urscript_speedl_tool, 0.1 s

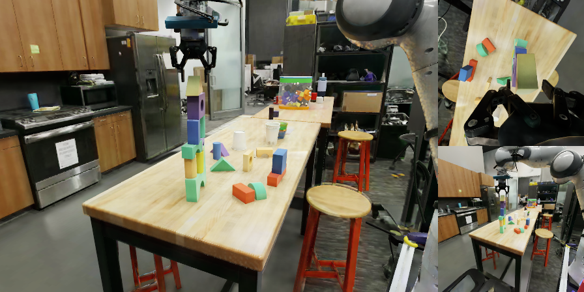R -76 49 832, -1 100 6, -100 -1 7, 66. Camera 424, 0 30 95, 100 1 0

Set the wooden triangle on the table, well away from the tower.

speedl(in_tool([0.001, -0.002, 0.032, 0.02, 0.02, 0.00]), a=5)
rq_move(62)
